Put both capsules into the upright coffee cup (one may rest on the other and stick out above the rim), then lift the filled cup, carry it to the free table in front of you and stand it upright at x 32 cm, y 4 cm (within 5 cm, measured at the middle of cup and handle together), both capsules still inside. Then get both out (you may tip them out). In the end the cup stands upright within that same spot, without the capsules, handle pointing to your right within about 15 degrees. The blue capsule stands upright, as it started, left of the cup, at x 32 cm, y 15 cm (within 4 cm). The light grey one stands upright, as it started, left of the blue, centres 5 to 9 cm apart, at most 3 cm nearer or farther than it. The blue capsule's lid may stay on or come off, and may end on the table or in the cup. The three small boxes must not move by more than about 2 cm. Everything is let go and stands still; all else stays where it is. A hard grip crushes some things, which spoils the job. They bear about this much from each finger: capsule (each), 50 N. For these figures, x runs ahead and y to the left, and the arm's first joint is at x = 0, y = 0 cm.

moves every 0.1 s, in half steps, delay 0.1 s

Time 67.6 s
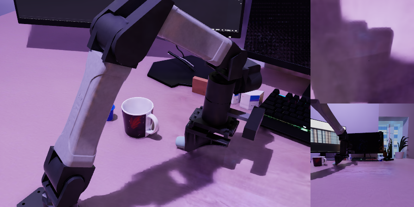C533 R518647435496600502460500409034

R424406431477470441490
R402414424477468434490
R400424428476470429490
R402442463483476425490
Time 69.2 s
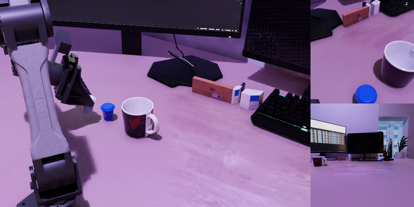C533 R459637471588539528532496405034

R478516568518488483490
R484512537512492489490
R488508525510494493490
R489498520508494494490
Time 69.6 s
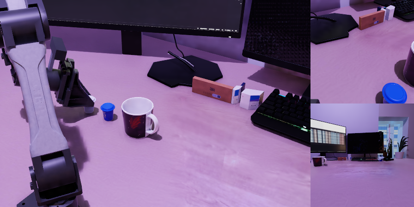C533 R457643477588534532535498406034

R491494516505496494490
R494494509503496493490
R493494507503496493490
R492494506502496496490
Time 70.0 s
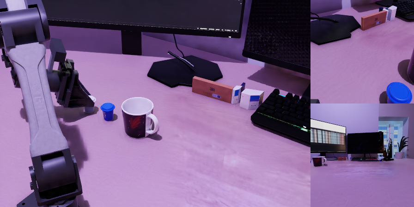C533 R457643478589533533535499406034

R492494506
R492494506
R492494506
R493494504
R496494505
R499494506
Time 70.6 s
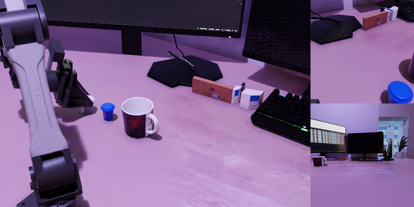C533 R456643478588532534536499407034

R501494504
R499496503
R499496503
R499496503
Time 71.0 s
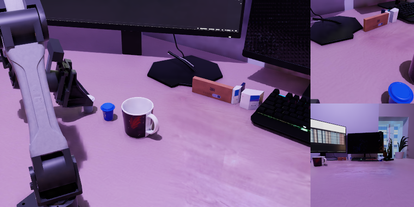C533 R456643478589531534537498407034

hold
hold
hold
hold
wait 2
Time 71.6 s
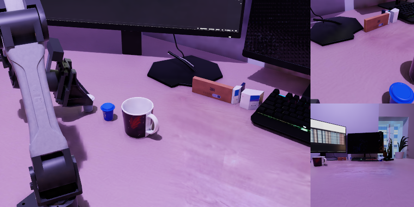C533 R456642478589531535537499407034

hold
R500500500500500500519
R500500500500500500519
R498490494497500499514
R496482491
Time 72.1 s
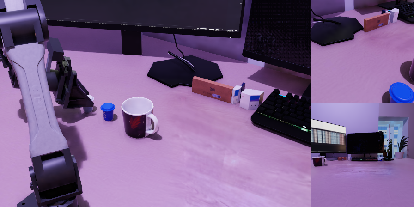C533 R456642479589531535537499407052

R484464480490500510500
R471450469482502520500
R452438458475502541500
R435428450468504560500
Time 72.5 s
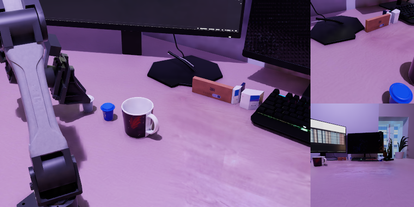C533 R452638478587537534538496407052

R431428448469504569500
R434436448468502567500
R452458455474500551500
R472470466481502537500
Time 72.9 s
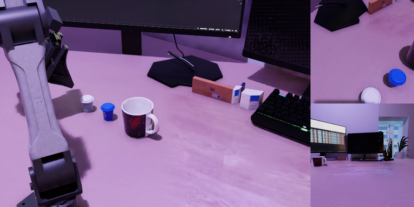C533 R442626477572563531538502407052

R486484468486502522500
R495488472488502515500
R502488474491502511500
R503488479493504512500
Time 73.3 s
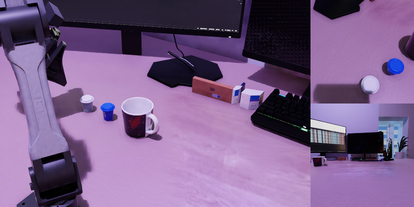C533 R440626475568568529538500408052

R504486481495504511500
R504486481495504511500
R504486485497504507500
R502488489
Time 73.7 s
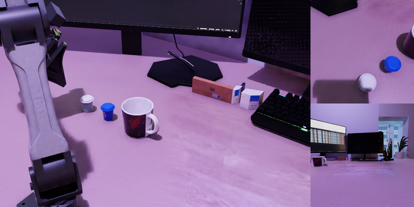C533 R440624474566570527537500407052

R501496494
hold
hold
hold
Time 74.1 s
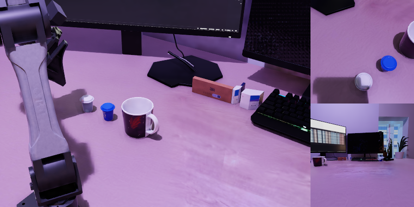C533 R440624473565571526537499407052

hold
hold
hold
hold
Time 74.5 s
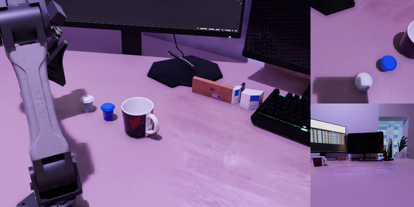C533 R440624473565571525537499407052

hold
hold
hold
hold
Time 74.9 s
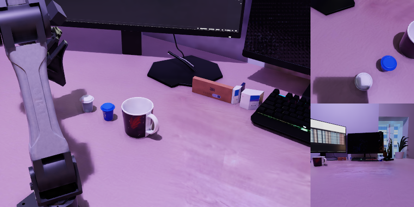C533 R440624473565571525537499407052

hold
hold
hold
hold
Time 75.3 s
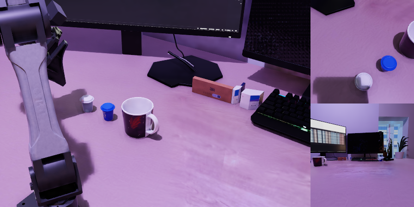C533 R440624473565571525537499407052

done
